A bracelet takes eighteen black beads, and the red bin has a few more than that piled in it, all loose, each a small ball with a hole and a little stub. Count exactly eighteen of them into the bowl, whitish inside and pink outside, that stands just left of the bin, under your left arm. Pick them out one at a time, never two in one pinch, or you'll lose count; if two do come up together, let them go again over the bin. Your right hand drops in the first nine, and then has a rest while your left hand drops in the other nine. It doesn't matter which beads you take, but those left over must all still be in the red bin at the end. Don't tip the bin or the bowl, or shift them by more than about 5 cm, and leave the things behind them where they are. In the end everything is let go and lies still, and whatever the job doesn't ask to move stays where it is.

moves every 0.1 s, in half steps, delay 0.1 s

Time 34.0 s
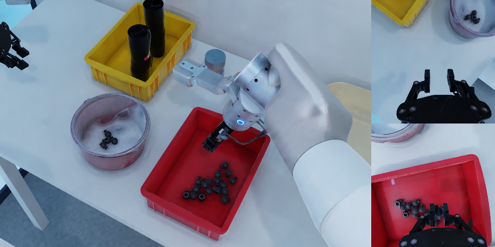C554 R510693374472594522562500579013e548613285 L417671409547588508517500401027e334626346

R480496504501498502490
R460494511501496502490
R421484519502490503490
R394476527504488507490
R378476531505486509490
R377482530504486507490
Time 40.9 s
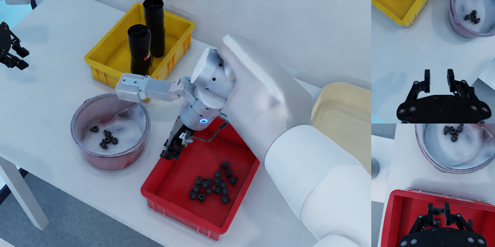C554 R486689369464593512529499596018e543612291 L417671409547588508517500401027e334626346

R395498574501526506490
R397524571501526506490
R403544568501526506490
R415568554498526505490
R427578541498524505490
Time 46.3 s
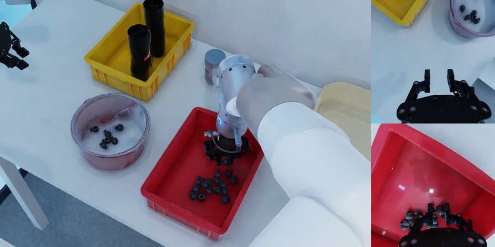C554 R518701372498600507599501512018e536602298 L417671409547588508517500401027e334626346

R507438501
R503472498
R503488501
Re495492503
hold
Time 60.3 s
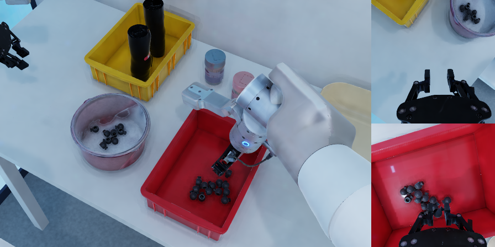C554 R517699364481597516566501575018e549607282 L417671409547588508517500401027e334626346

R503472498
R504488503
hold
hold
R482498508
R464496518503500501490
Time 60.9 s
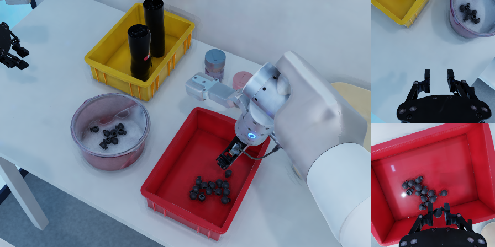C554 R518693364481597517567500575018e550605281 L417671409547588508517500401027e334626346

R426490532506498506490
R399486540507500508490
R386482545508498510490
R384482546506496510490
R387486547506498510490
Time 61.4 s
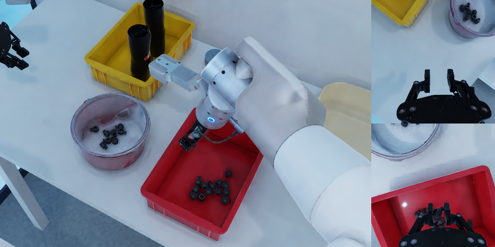C554 R495689375476594523567499574018e544609290 L417671409547588508517500401027e334626346

R383488549508498510490
R384502546508498510490
R384512546505498509490
R388534542505500509490
R393546541506500510490
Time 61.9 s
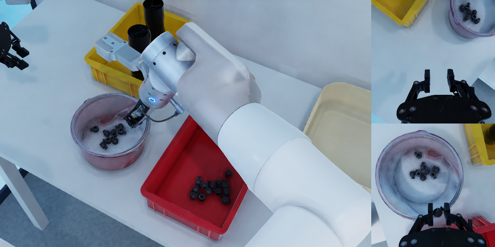C554 R471689387470591529567498574018e533616301 L417671409547588508517500401027e334626346

R405566530504498511490
R422574528505498509490
R449562515503500505514
R469544506499500503510
R488522502501500502507
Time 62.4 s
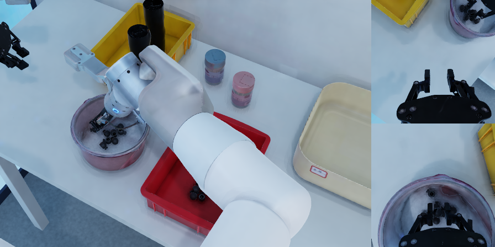C554 R452704394464587533567499575027e521628308 L417671409547588508517500401027e334626346

R495508498
R499504498
hold
hold
hold
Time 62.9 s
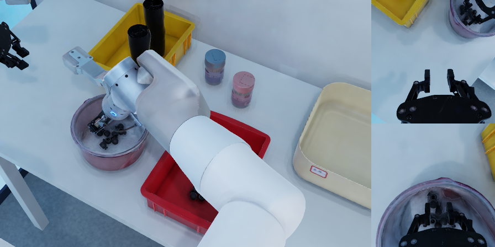C554 R451705394463587534567499575027e522628307 L417671409547588508517500401027e334626346

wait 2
R511484491
R524468482498502501500
R557440466500508500500
R578424452500510500500
R593424441500508500500 L517502490500502500500e504492507
R598430438502508499500 L537504480499504503500e510496513
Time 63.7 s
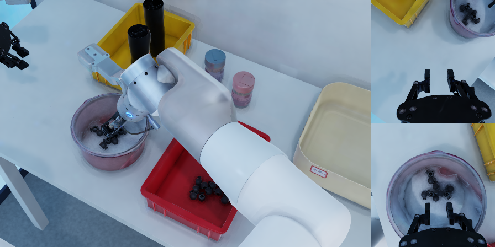C554 R463694385465587533570501572027e533625300 L417671409547588508517500401027e335626347

R604440436502510499500 L573506462500508504500
R605444433502510499500e572450407 L604506452503510505500
R606450432501510497500e565446402 L619510438500514504500
R611452432501510497500 L621510437500514504500
R609458428499510498500 L621510437500512504500e564442561
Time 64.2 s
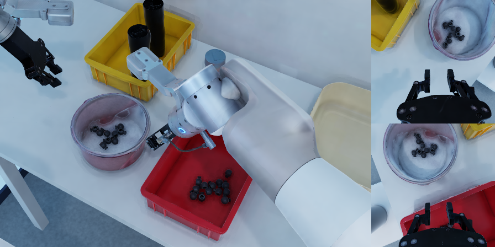C554 R488680368468588536575500566027e552615277 L437674398542591504511500401027e345629355

R611464427501510497500 L617508442501512506500
R611466427502510499500 L614506450506510510500e588404563
R611468427500510500500 L621506446506512510500e608420559
R612472426499510498500 L619504447506514510500
R611474427501510497500 L617508447505514509500
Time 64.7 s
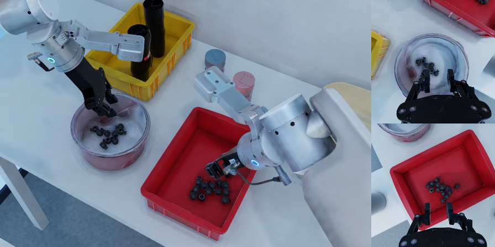C554 R515673349471588537580501561027e559609249 L466678383537593500503499400027e365616369

R611476427502512499500 L615514443502512508500
R611480427500512500500 L615518439499512507500
R611486427500512500500 L608518443501512506500
R612488426500512500500 L601518446501510506500e619480491
R605494430500512500500 L572514460500508504500e587474488
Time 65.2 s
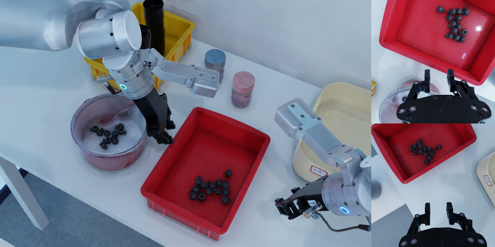C554 R543669330475589539584500554027e556609225 L494682369532595497494499400027e394612374

R599498436502512499500 L546506479502506503500
R570502452500508500500 L521504493
R545502470 L507502496
R518500488 Le504470495
R507498496 Le504470495
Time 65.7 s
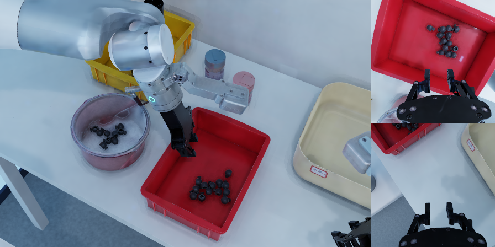C554 R561669317477589540587500549027e553612215 L503684364530595496490498400027e406608372

L498496505
hold
hold
hold
hold
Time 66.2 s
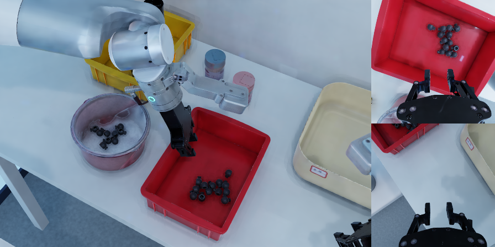C554 R561669317477589540587500549027e553612215 L502684365529595496490499400027e406606372

hold
hold
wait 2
L513510499502490499500
L526520497501482497500
L548542492500468496500e546514488
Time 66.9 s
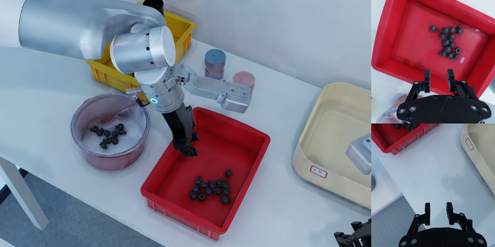C554 R561669317477589540587500549027e553612215 L504685365530595499495500400027e408606371

L565558494501454493500e564518480
L561568498503454496500
L554570498501458497500
L535556497501470497500
L516540496499482498500e516554491
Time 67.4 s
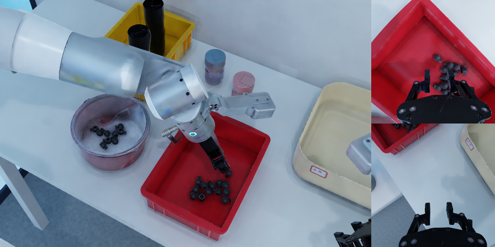C554 R561669317477589540587500549027e553612215 L519698365534593512533500405027e421613367

L504520500500492500500e501538497
L503510496
hold
hold
hold
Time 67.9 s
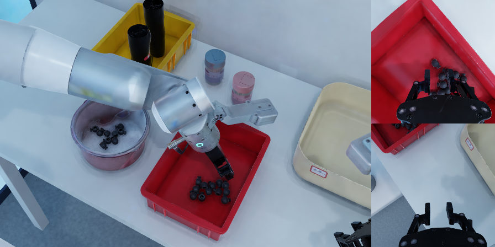C554 R561669317477589540587500549027e553612215 L520702364534593514538500407027e423619366

hold
L507520508
L512540514
L509546509
L509542504e510538490
L508530502e507534492
L504522495
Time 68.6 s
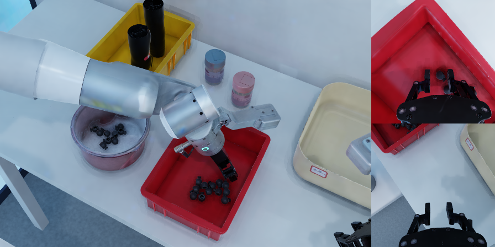C554 R561669317477589540587500549027e553612215 L523710367533593514538501407027e426625364

L503510496497500499472
L502504499499500498472
L501500502500500500484
L500500500500500500490
L500500500500500500490
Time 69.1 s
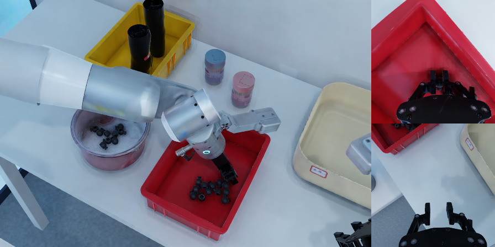C554 R561669317477589540587500549027e553612215 L524712367534593514538500407011e426627363

L500500500500500500490
L494482497
L488464495
L478430494
L469406490
L476416495e463482520
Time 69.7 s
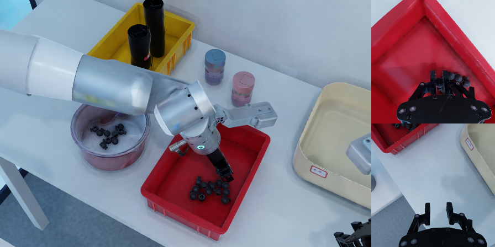C554 R561669317477589540587500549027e553612215 L519700364533594513538499407011e422623366

L484438500e473496513
L491476496
L496494497
hold
hold
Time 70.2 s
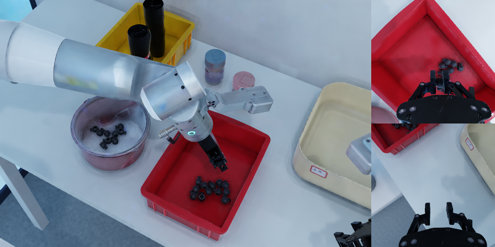C554 R561669317477589540587500549027e553612215 L517693364534593513538500407011e416620369

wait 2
L482496508500506500490
L463494516499512503490
L426482536500524504490
L402470545500534504490
L389466555500532504490
L387468551500534504490e392462512
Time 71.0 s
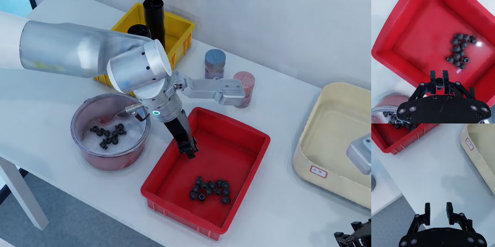C554 R561669317477589540587500549027e553612215 L501689370533594506516501401011e402618372

L384480551499534507490e397438504
L371486556502538508490e400416494
L373522555502540508490e414426489
L373556555501544511490e431446488
L408588537502540512490
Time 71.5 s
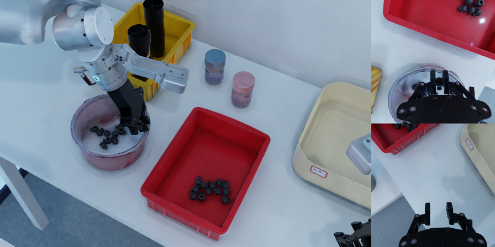C554 R561669317477589540587500549027e553612215 L476689380530595496483501401011e382607373

L456602520501530511490
L488580500498522505517
L494556497498514505517
L497526499499506503514
L497512499
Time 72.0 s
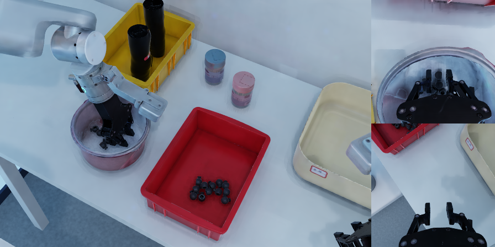C554 R561669317477589540587500549027e553612215 L467706384523597491462500408024e383608373

L497504499
hold
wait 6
L502480499501508502500
L502460499501514502500
L516418500505524502500
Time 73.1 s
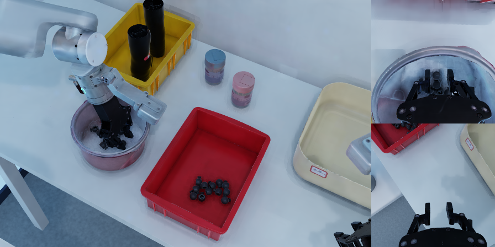C554 R561669317477589540587500549027e553612215 L466705383521597489458499409026e384606373

L522390495509534504500
L554388482511540503500
L575404470509538504500
L597452456509540504500
L609492449508540502500
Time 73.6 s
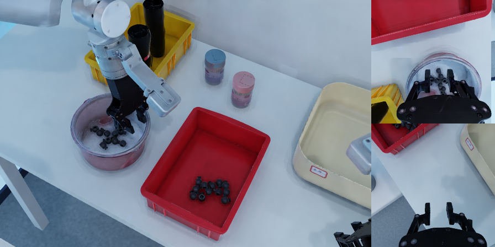C554 R561669317477589540587500549027e553612215 L477684378513598488433500426026e395594370

L602534441506540506500e620526481
L598558446506540506500
L584574449503536505500
L570580457505534504500
L542566472505524504500
